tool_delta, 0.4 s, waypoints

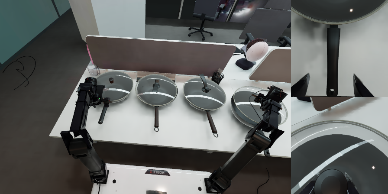R 813 694 553, 56 54 63, 74 0 -67, 34. L -261 697 495, 3 94 33, 100 0 -7, 59. Camera 874, 2 78 63, 100 -2 0

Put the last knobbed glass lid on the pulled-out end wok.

R464499523500496501466 L500500500500500500501
